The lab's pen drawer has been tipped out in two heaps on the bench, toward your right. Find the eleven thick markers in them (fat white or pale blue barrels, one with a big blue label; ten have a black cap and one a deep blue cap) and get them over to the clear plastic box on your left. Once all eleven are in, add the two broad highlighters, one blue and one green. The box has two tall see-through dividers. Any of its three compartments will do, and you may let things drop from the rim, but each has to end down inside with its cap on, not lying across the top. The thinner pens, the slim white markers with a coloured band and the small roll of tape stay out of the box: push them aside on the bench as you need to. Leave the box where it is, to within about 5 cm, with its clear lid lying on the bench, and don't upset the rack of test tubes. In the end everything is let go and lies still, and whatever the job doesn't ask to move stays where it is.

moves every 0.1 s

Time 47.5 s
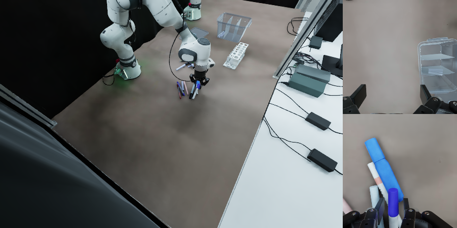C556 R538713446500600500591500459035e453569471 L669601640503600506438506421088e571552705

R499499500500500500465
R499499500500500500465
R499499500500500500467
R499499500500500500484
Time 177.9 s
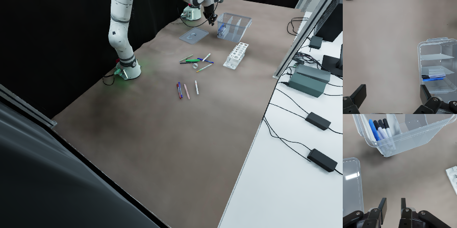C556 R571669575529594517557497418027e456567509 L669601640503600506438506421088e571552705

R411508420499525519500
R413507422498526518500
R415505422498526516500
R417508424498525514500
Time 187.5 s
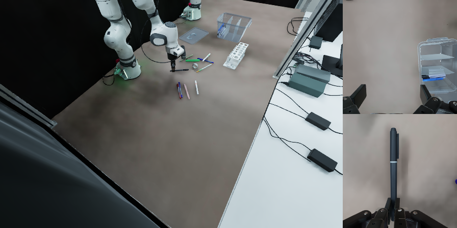C556 R493712492500600501504501400009e428553495 L669601640503600506438506421088e571552705

R510516499
R511512499
R510509498
R510508498
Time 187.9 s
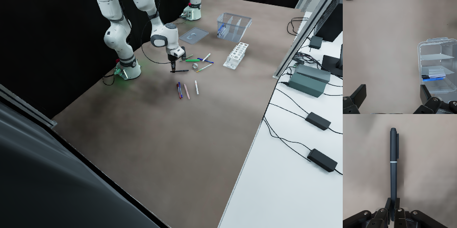C556 R494714492500600501504501400009e431554495 L669601640503600506438506421088e571552705

R509509498
R509509498
R507509499
R505508501
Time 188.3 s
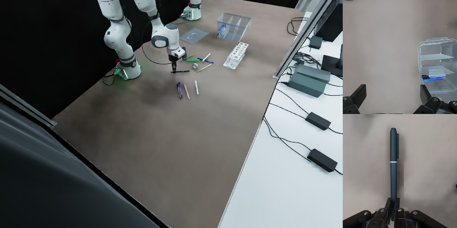C556 R496715491500600500503500400009e433554494 L669601640503600506438506421088e571552705

R502506502
R501502502
hold
R499497501
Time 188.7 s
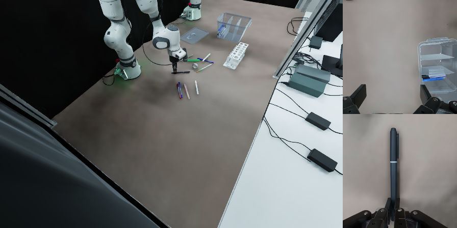C556 R496717492500600500503500400009e436555493 L669601640503600506438506421088e571552705

R499496501
R499496501
R499496501
R499496501
R499496500
R498496500
R498496499
R498497499
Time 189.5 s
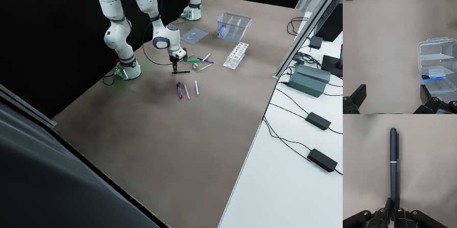C556 R497716492500600500504500400009e436555493 L669601640503600506438506421088e571552705

R498497499
R497498500500500500516
R496499500500500501516
R496500500500500501516
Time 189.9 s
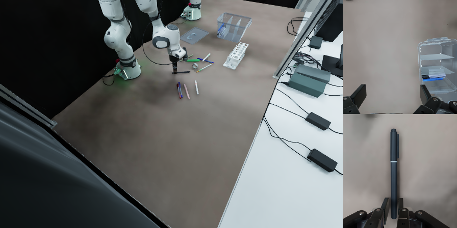C556 R497716492500600500504500400022e434555493 L669601640503600506438506421088e571552705

R497500500500500501505
R498492500
R499483500
R500467501
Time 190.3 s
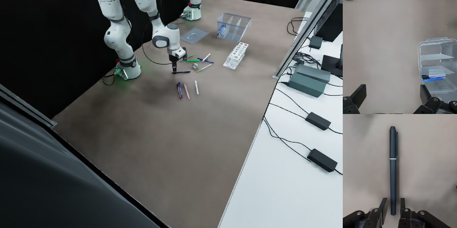C556 R496714491499600500503500400024e431554494 L669601640503600506438506421088e571552705

R501453502
R501443503
R501438503
R501447504
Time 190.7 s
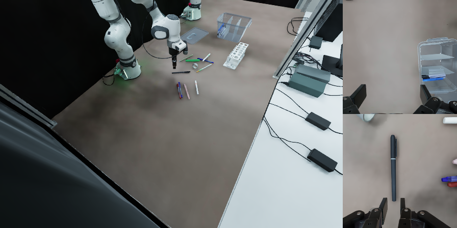C556 R496699491498600499502499400024e415551498 L669601640503600506438506421088e571552705

R501458504
R501476504
R501491504
R501500504503498500500
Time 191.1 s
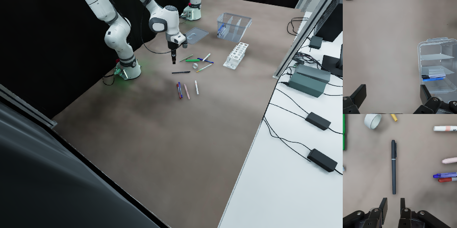C556 R495690491500600497502497400024e403551500 L669601640503600506438506421088e571552705

R502503505503498500500
R503503505503499500500
R504502505503499500500
R505502504
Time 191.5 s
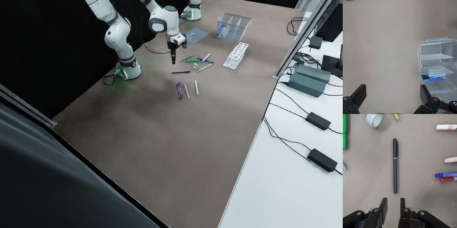C556 R495691492500600499503499400024e403551500 L669601640503600506438506421088e571552705

R504502502
R504502502
R504502501
R504502500
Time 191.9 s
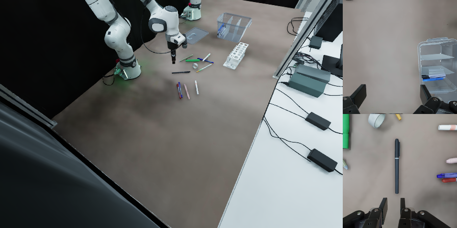C556 R495691492500600500504500400024e403551501 L669601640503600506438506421088e571552705

R504501500
R504502499
R503502499
R502502499
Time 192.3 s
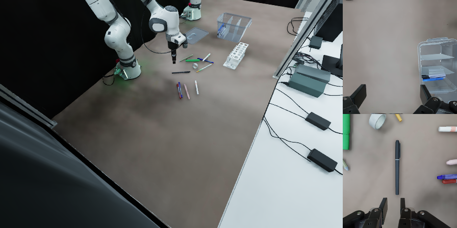C556 R496691492500600500504500400024e404551500 L669601640503600506438506421088e571552705

R501502499
hold
hold
R500499498
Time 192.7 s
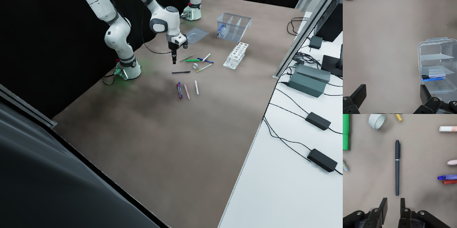C556 R496691492500600500504500400024e405551500 L669601640503600506438506421088e571552705

R500499498
hold
hold
hold
hold
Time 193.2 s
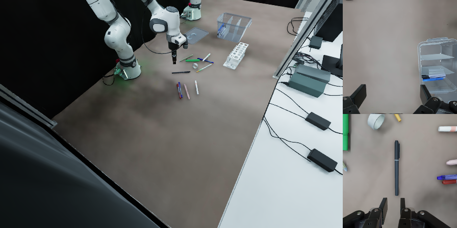C556 R496691492500600500503500400024e405551500 L669601640503600506438506421088e571552705

R504492505500500500519
R509484510500500500519
R521477524500500500517
R531472536500502501500
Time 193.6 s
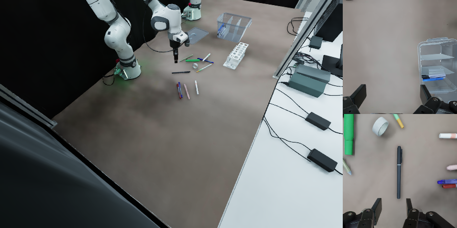C556 R500688495501600500504500400043e406551501 L669601640503600506438506421088e571552705

R543477551500503501500
R551485561500504501500
R555498566501505502500
R557509565501505504500
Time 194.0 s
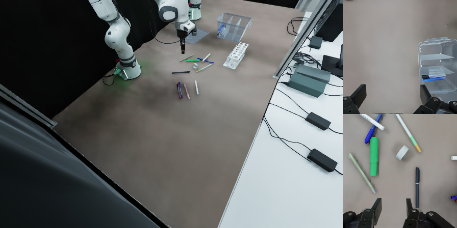C556 R515681512504600500501500400043e413551502 L669601640503600506438506421088e571552705

R553522556500504504500
R549530546499503504500
R537533531498502504500
R527531520498502502500
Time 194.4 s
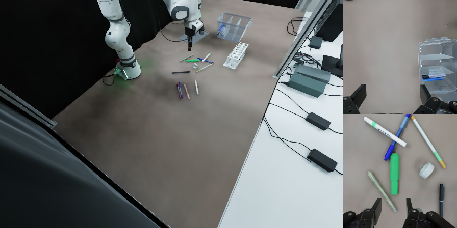C556 R527688526500600502499502400043e431554501 L669601640503600506438506421088e571552705

R517521509
R509510502497501500500
R505501498496500499500
R503497497496500499500
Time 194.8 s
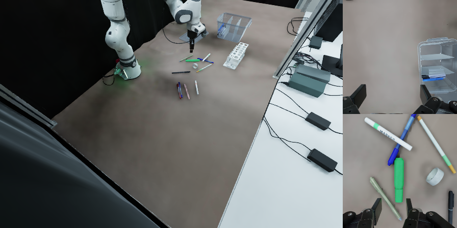C556 R530692529499600504498504400043e439556500 L669601640503600506438506421088e571552705

R502497496496500499500
R501497496496500499500
R500498496496500499500
R499498497
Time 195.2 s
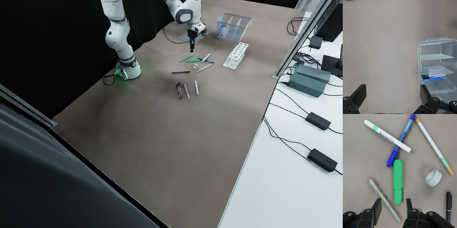C556 R531692528500600501498501400043e439556500 L669601640503600506438506421088e571552705

R499498497
R498498497
R499498497
R498498498
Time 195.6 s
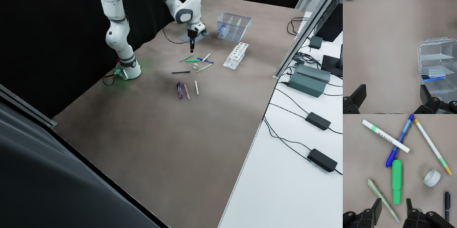C556 R531692528500600500498500400043e439556500 L669601640503600506438506421088e571552705

R498498499
R498498500
R499498500
R499498500
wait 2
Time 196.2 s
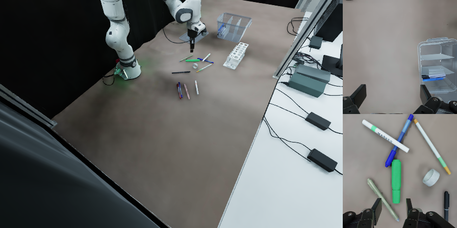C556 R531692528500600500498500400043e438556500 L669601640503600506438506421088e571552705

hold
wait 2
R500519500
R501537501
R502555502
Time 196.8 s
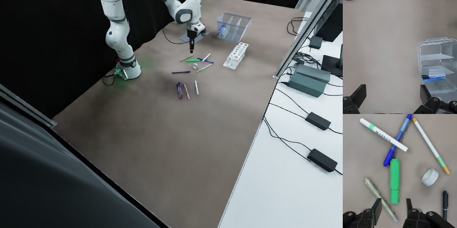C556 R530694527500600498498498400043e440557500 L669601640503600506438506421088e571552705

R504568504
R505567505
R505559505503501501500
R504544504
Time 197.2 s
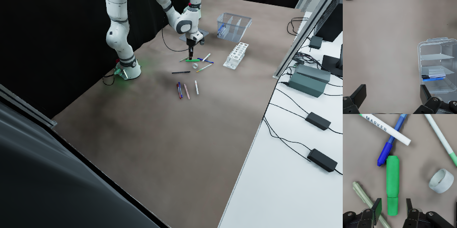C556 R529710527499600498498498400043e450562499 L669601640503600506438506421088e571552705

R505531504
R506519504
R507513504
R508510504
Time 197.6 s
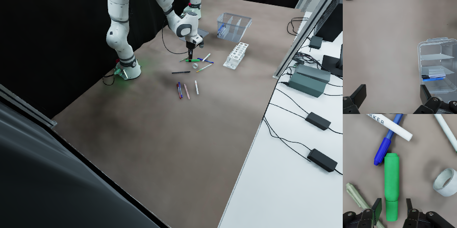C556 R528714527499600499498499400043e453564499 L669601640503600506438506421088e571552705

R508509504
R507509504
R507510503
R506510503
R505509502
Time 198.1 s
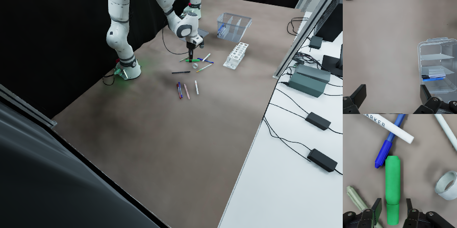C556 R530715527500600499498499400043e455565499 L669601640503600506438506421088e571552705

R503506502
R502502501
hold
R500497500
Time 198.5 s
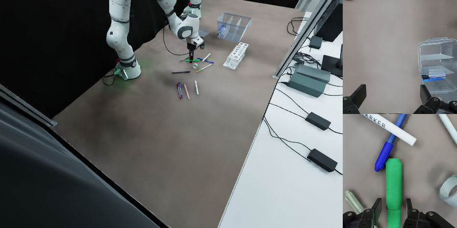C556 R531717528500600500498500400043e457566499 L669601640503600506438506421088e571552705

R499497500
R498497499
R498497499
R498497499
R498497499
R498497499
R498497499
R498497499500500500460
R498497499500500500460
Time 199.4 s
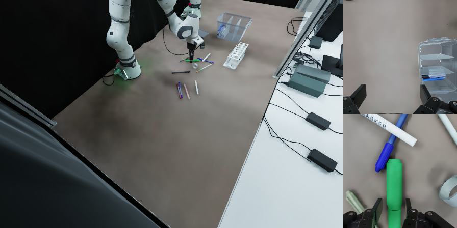C556 R531717528500600500498500400032e457566499 L669601640503600506438506421088e571552705

R498497499500500500460
R498497499500500500476
R497488499500500500478
R496480499500500501478
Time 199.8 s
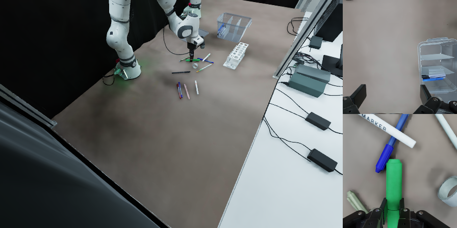C556 R531716528501600500498500400022e455565499 L669601640503600506438506421088e571552705

R498463502500500501478
R500449505
R513436520503496498490
R525428534505491496490
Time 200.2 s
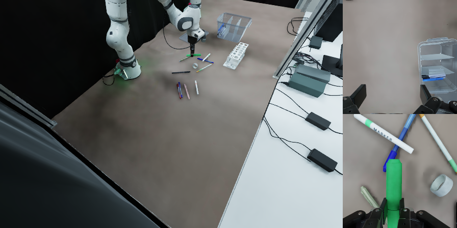C556 R533702530502600498499498400022e447561500 L669601640503600506438506421088e571552705

R537429548507486493490
R545434557508482492490
R550441561509479490490
R553447564509477490490
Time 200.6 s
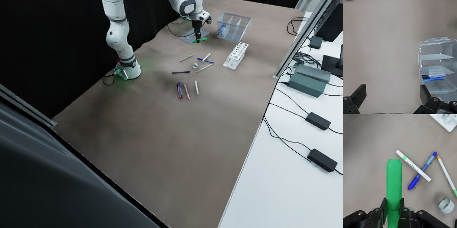C556 R546680545515599504517501401022e441557502 L669601640503600506438506421088e571552705

R557453567509476488490
R560457570509475487490
R565467576508474486490
R571476579507474484490
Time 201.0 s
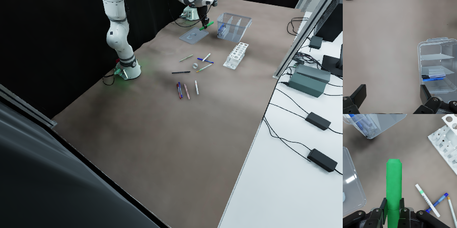C556 R560663563528595513540501409022e443559504 L669601640503600506438506421088e571552705

R577489581505474483490
R581499581504475482490
R584508581503476483490
R586513580502478483490
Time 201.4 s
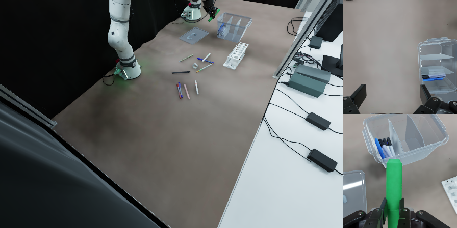C556 R578657586541588523561492421022e456568509 L669601640503600506438506421088e571552705

R587520579501480483490
R587526580500482483490
R580535574500486487490
R573542568500490489490
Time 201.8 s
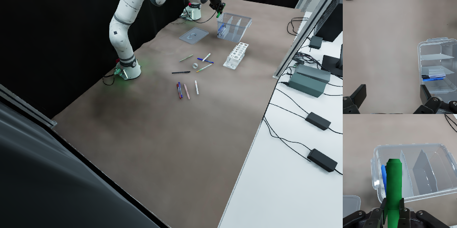C556 R596661608549581531571482432022e471585519 L669601640503600506438506421088e571552705

R559541550500494493490
R548536534500497496490
R535526517
R527516505
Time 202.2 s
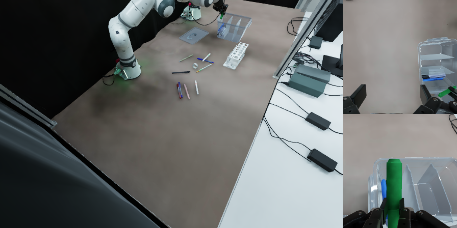C556 R606668619551579533573480435022e478603528 L669601640503600506438506421088e571552705

R520511498
R514510496
R511512497
R509514498
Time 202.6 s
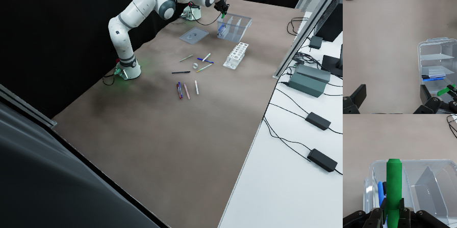C556 R608668619552579532573479435022e479607529 L669601640503600506438506421088e571552705

R508513499
R508509500
R506503501
R504497501
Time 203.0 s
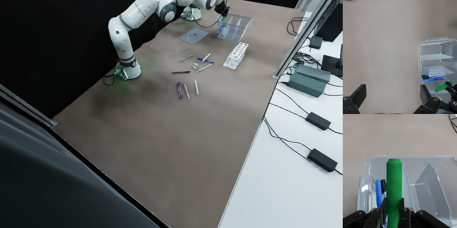C556 R610672618552579532573479435022e480611530 L669601640503600506438506421088e571552705

R502494502
R499494501
R498496501
R497499500
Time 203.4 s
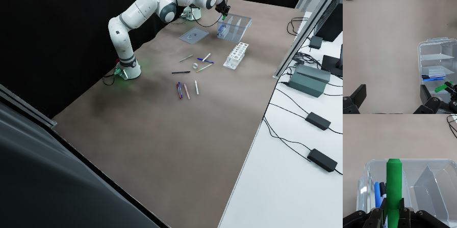C556 R611671619553579533573478435022e480611530 L669601640503600506438506421088e571552705

R497500499
R497501499
R497501499
R498501498
R498501498
R498500498
R498500499
R498500499
R498500499
R498500499
R499499498
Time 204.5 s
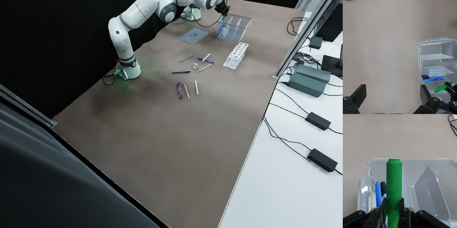C556 R610671619552579533573479435022e480611530 L669601640503600506438506421088e571552705

R499498498
R499498499
hold
hold
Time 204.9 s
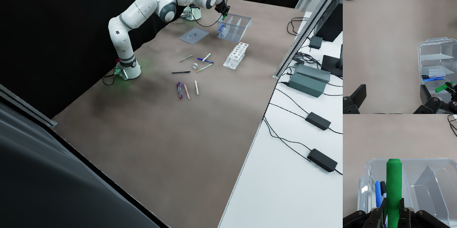C556 R610671618552579532573479435022e480610530 L669601640503600506438506421088e571552705

hold
hold
hold
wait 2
R501500500500500500520
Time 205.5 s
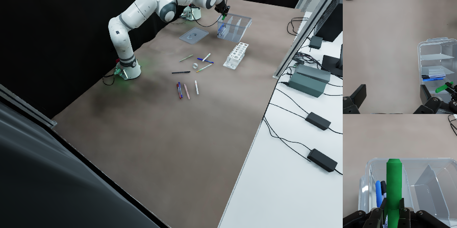C556 R610671619552579532573479435022e480610530 L669601640503600506438506421088e571552705

R501500500500500500520
R494494496500500500520
R488488492500500500511
R473477483
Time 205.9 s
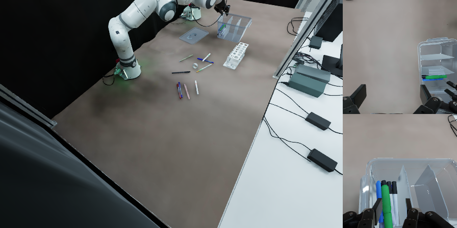C556 R609669618552579533573479436042e479606528 L669601640503600506438506421088e571552705

R459469474
R442465464
R430464455
R425471452
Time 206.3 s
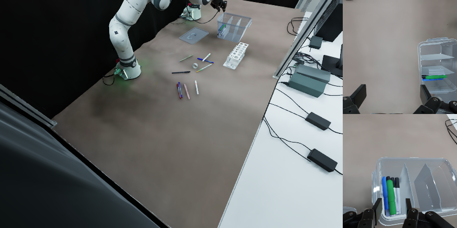C556 R598658612552578535574479436042e472588520 L669601640503600506438506421088e571552705

R426477451498502501500
R439486459
R453492468
R471496480
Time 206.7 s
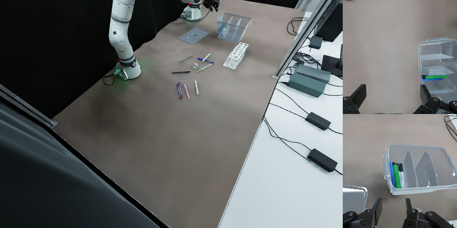C556 R581654601552579532574477436042e459570513 L669601640503600506438506421088e571552705

R486498490
R496498497
R501497501503502500500
R503496502503502500500
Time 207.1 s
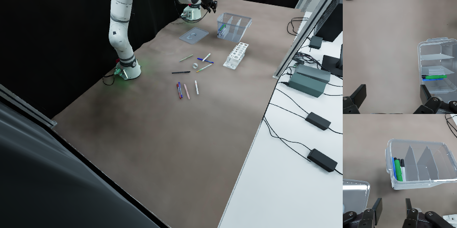C556 R577654599551580532574478436042e457568512 L669601640503600506438506421088e571552705

R504495502503502500500
R503495502
R503496501
R502497501
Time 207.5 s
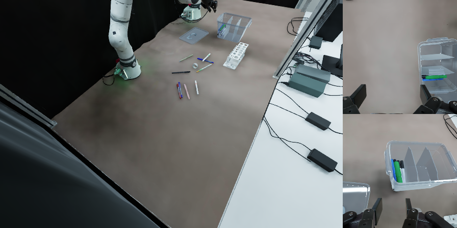C556 R578653599552579533573479435042e457568511 L669601640503600506438506421088e571552705

R502498501
R502499501
R502499501
R502499501
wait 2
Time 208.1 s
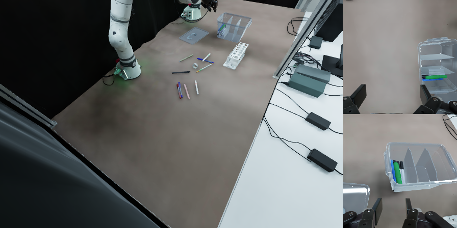C556 R578653599552579533573479435042e457568511 L669601640503600506438506421088e571552705

hold
hold
hold
hold
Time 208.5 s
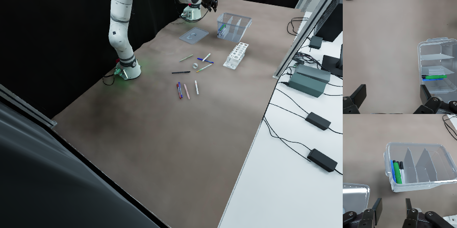C556 R578653599552579533573479435042e457568511 L669601640503600506438506421088e571552705

hold
hold
hold
hold
